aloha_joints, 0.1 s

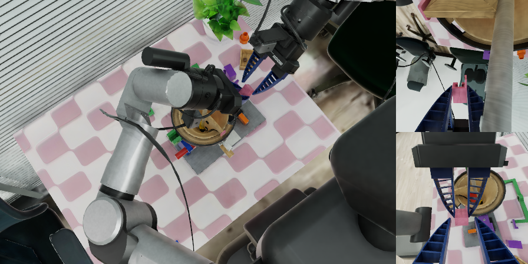R joints -66 -76 65 -97 45 -59 29, 348 -99 265, -11 74 -66, 97 -7 -24, 40. L joints -67 40 -50 -87 106 71 -52, 346 -71 257, -23 -67 -71, 97 -7 -25, 23. Camera 153 208 1120, 20 -15 -97, -59 -81 0
[-1.172, 0.692, -0.865, -1.517, 1.846, 1.239, -0.904, 0.22, -1.159, -1.320, 1.135, -1.701, 0.788, -1.030, 0.504, 0.39]

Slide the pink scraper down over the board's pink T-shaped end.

[-1.173, 0.692, -0.865, -1.518, 1.846, 1.239, -0.904, 0.00, -1.159, -1.309, 1.143, -1.706, 0.799, -1.020, 0.511, 0.35]
